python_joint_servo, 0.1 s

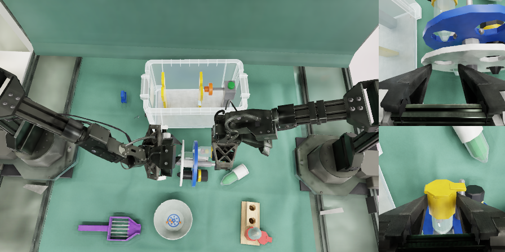R joints 1 5 18 -1 64 -180, -3 -96 104, 2 4 -100, -100 -1 -2, 36. L joints -14 5 35 74 27 -65, -10 26 111, 30 -69 -66, -91 -1 -40, 34. Camera -281 -12 924, 40 1 -92, 5 -100 1
right.servo_j([0.022, 0.080, 0.318, -0.013, 1.123, -3.134])
right.gripper.move(0.036)
left.servo_j([-0.237, 0.083, 0.619, 1.288, 0.477, -1.138])
left.gripper.move(0.034)

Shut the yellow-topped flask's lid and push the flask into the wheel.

right.servo_j([0.022, 0.072, 0.330, -0.008, 1.076, -3.134])
right.gripper.move(0.000)
left.servo_j([-0.237, 0.083, 0.618, 1.289, 0.477, -1.139])
